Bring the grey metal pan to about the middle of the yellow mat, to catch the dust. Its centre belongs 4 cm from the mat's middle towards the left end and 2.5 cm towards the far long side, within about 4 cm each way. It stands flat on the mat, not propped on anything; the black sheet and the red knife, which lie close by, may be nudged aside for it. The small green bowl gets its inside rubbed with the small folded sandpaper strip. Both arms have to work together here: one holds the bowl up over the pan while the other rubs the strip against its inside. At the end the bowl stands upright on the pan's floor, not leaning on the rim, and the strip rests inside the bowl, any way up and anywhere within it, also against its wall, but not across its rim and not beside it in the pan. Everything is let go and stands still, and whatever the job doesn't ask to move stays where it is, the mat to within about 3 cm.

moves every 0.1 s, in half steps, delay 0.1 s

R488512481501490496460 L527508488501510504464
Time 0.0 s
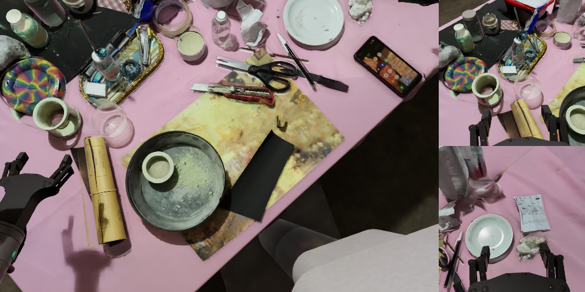C582 R590639354453557567581498558072e629632236 L422645269505559581600499495072e472621159

R475526462500480494460 L555516477502518507464
R469534449499474491460 L565524470500522506475
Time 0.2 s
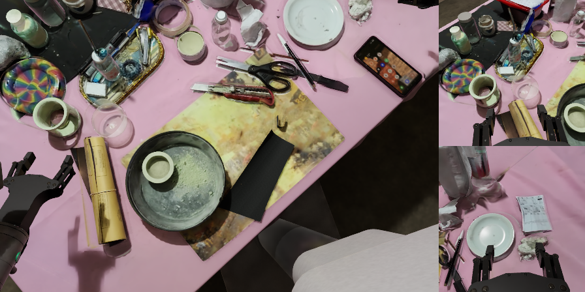C582 R588641352451557566579497562050e631632235 L425645268508558581599501490052e474621157

R481520468499484496468 L539516480499512504493e512478466
R481522468499484496480 L539516480501512504500e510472463
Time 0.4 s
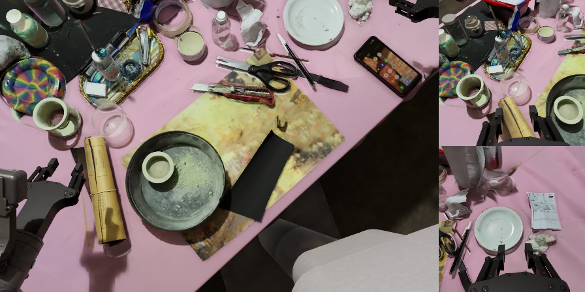C582 R585644348447559562573495568023e633631233 L431647265512558581599503483038e477619154

R472526459503478492492 L558520473502520507500
R468534451501476492500 L567524470500522506500
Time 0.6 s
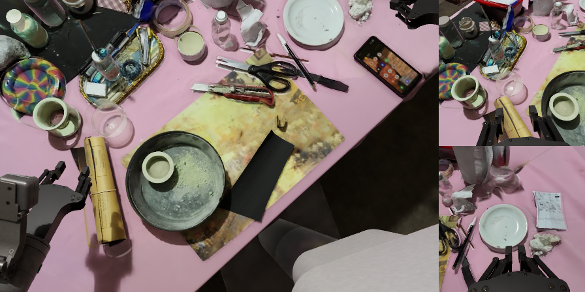C582 R583645345445559559569493572009e635630231 L435648264515557581597506478037e478617150

R469534449499474491500 L567524470500522506500
R469534449501474492500 L567522470500522506500e516464461
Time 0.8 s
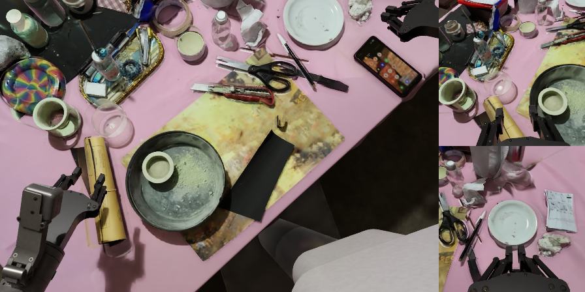C582 R580649340441560554562491578008e637629229 L442650261520557579595509470037e481614147

R471534450501476492500 L565524470500522506500e511458462
R470534447499474491500 L568524468499524508500
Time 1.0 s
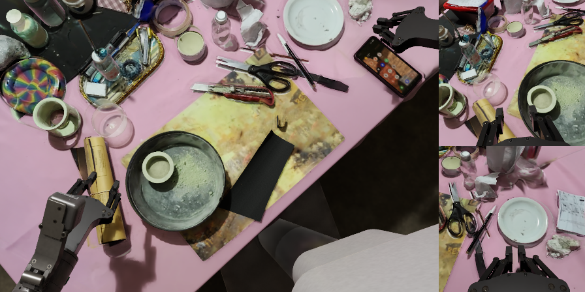C582 R577652335438562549555489583008e639628228 L448652258524557578592511463037e483611144

R469532449501474490500 L568524468499522508500
R470532452501474490500 L567522470500520506500
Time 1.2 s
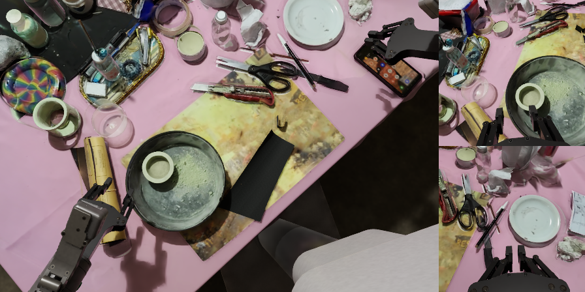C582 R574655330436564543547487588008e642627227 L455654255529558576588515456037e484608141

R469534449501474492500 L567522470502522505500e507462473
R469534449501474492500 L567522470502524507500e503458473
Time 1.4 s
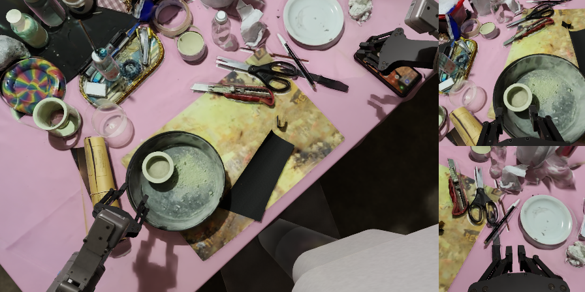C582 R570658325434565538538485591008e643626226 L461656252532558574584518449037e486606138

R471536448499476491500 L566524468500522506500
R471534450499474491500 L567520472500522506500
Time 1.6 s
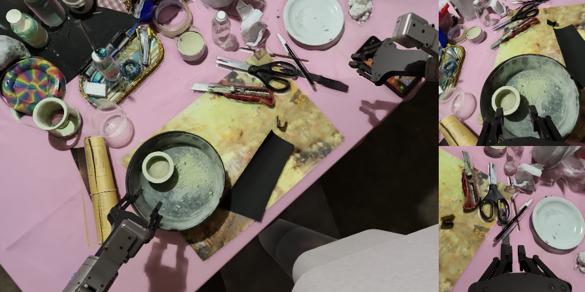C582 R567661320433567532529484594008e645625226 L468659249537559572579521442037e487602136

R469534449501474492500 L567522470500522506500
R470532452501474492500 L567518472502522507500
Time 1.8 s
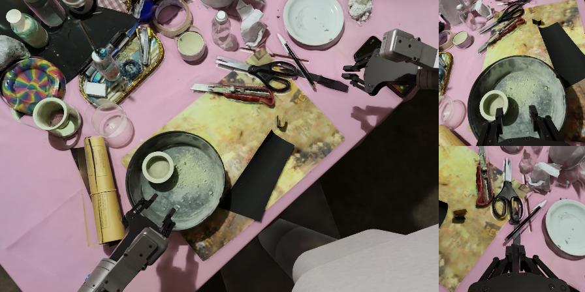C582 R564665315433569526520483597008e646624227 L474661247541560569573523436037e488600135

R469534449501474492500 L562522473502520507500e505474487
R470532452501474492500 L557524477501518504500e499480491
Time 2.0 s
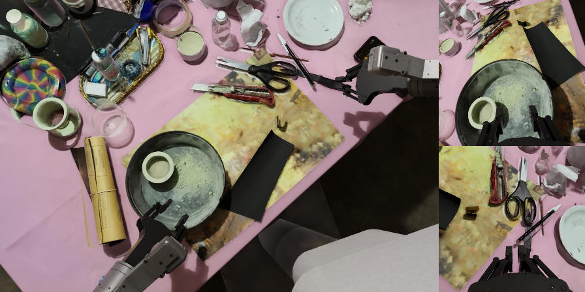C582 R561668310433571520510482598008e647623228 L480663244544561566568526431037e489598133

R471528454501476492500e515490524 L550524477499518504500
R484516473499486496500e514490520 L529512489501510503500
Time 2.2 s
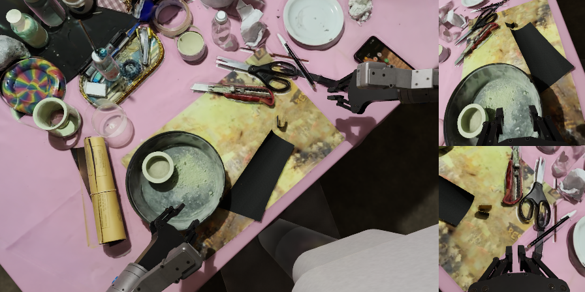C582 R558671305433573514501482598008e648623230 L486665242547562563562527427037e489596132

R488514479501488496500 L522512493
R486516480501488496500 L520518492
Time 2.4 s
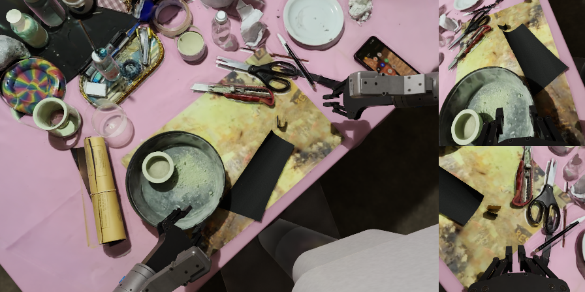C582 R556673302434574511496482598008e650622232 L488667241548562562560528425037e490595132

R486514478501488496500 L520520490
R489512482501490496500 L516518491
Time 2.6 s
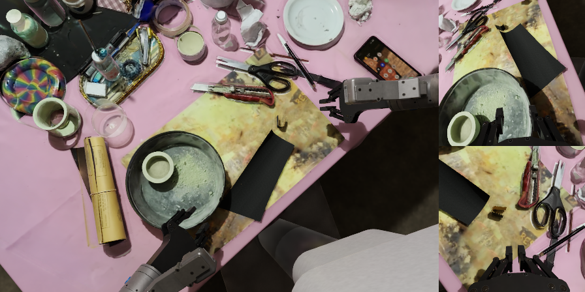C582 R555674300434575509492482598008e650622232 L490668240548562562560528425037e491595132

R493510485499492497500 L513514494
R493508489499494497500 L510510495
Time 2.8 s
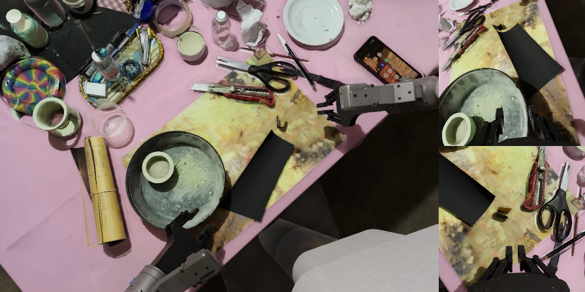C582 R554676298435576507489482598008e650622233 L491670239548562562560528425037e492596132

R494506492501494498500e507494515 L508508494
R494506492e510492514 L508510494
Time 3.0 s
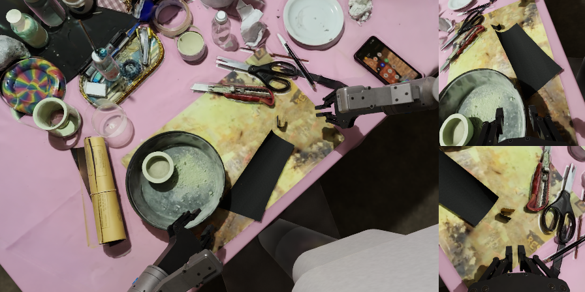C582 R553676297435576505486482597008e650622234 L492671239548562562560528425037e492596132

R496506492501496498500 L508510496
R494506492501496498500 L508508496
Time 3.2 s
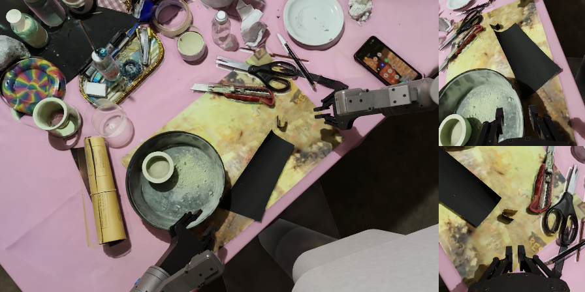C582 R553677296435576504485482597008e651621235 L493672239548562562560528425037e493596132

R498506495501496498500 L505506498
R499504497 L503504497
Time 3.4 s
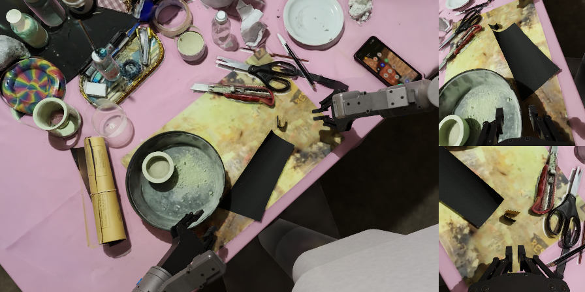C582 R552677295436576504484482597008e651621236 L493672238549562562560528425037e493596132

hold
hold
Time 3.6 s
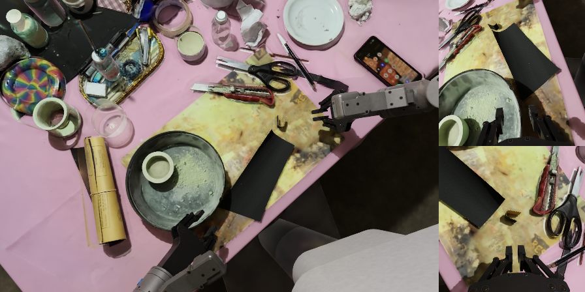C582 R552677295436577503483482597008e651621236 L494672238549562562560528425037e493596132

hold
L501516503
L502530507
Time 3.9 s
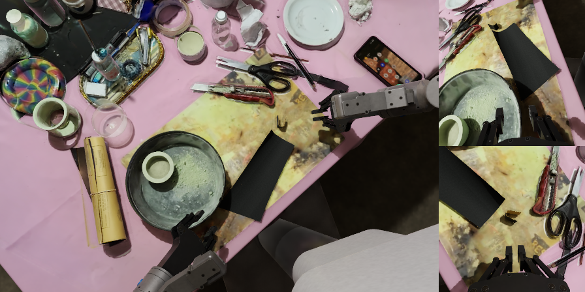C582 R552677295436577503483482597008e651621236 L494673238548562562560528425037e493596132

L502534511
L502534511
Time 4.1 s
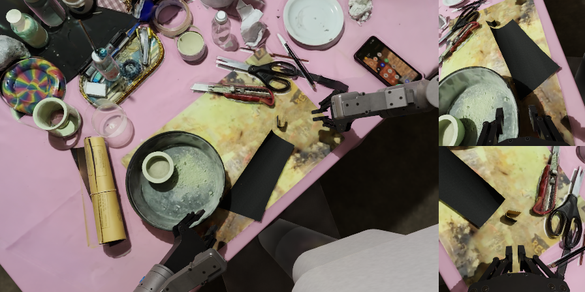C582 R552678295436577503483482597008e651621236 L494676239548562562560528425037e493598133

L502534511
L502534513
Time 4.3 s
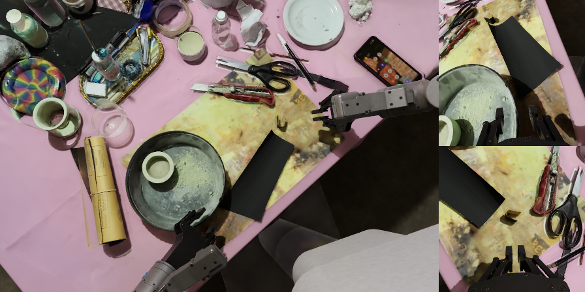C582 R552678295436577503483482597008e651621236 L494680239548562562560528425037e493600134

L501520509500500500463
L501504504500500500463
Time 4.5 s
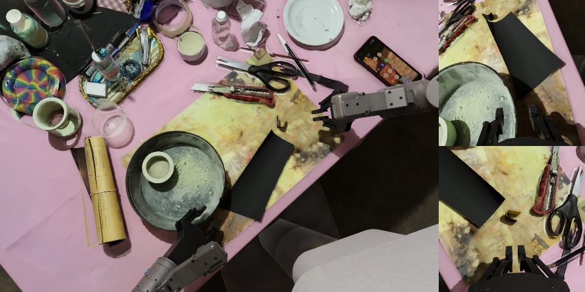C582 R552678295436577503483482597008e651621236 L494683240549562562560528425031e493602135

L499498502500500500476
L501500503500502500495
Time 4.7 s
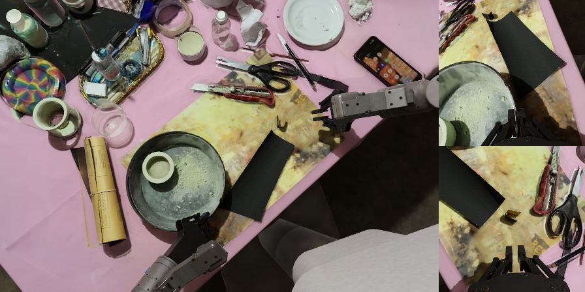C582 R552678295436577503483482597008e651621236 L494684241548562562560528425004e492603136

hold
hold
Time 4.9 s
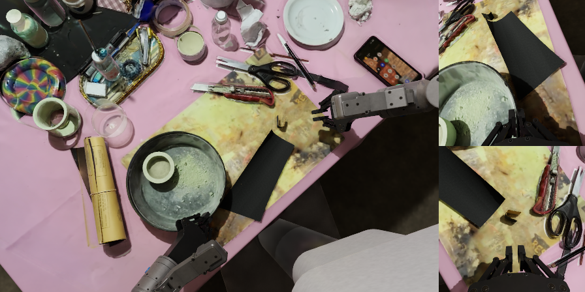C582 R552678295436577503483482597008e651621236 L494684241549562562560528425004e492603136

hold
L506482508
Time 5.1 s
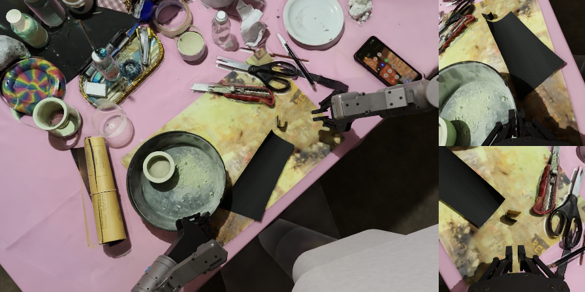C582 R552678295436577503483482597008e651621236 L494684241549562562560528425004e492603136

L514464515
R495502502501486496500e502494537 L530470536
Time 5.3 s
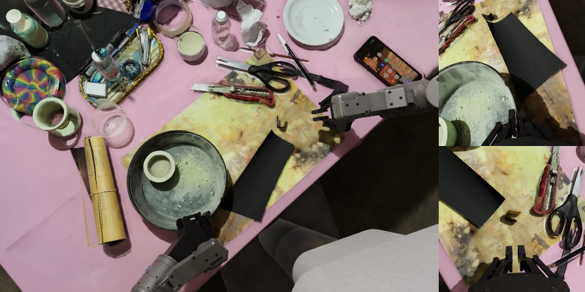C582 R552678295436577503483482597008e651621237 L495682241549563561560527424004e492603136

R490504505501472492500e497494569 L543484553
R490500511503478492500 L538486549
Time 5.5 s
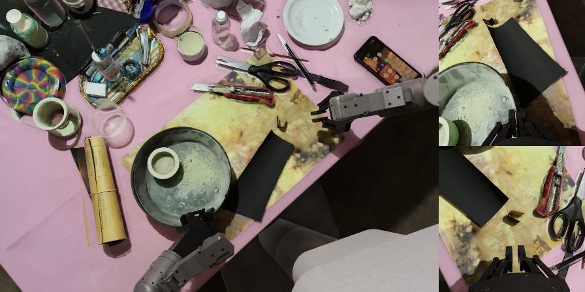C582 R552678295438578498475482595008e651621240 L498681244549564560559526424004e493604136

R487498513503478492500 L537486551507500498497
R487502506501470492500 L542492557
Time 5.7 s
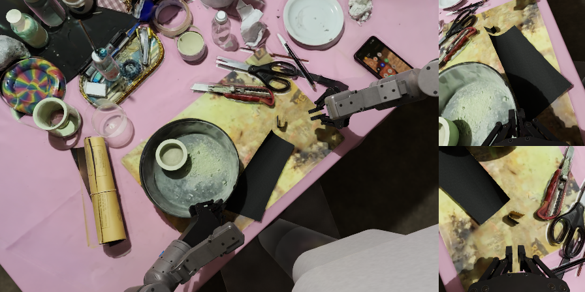C582 R551678295440580494467483593008e650620246 L502680249549563560559526424004e493607138

R489500513502478494500e495484564 L538488549
R485500512503476492500e490480571 L528494541
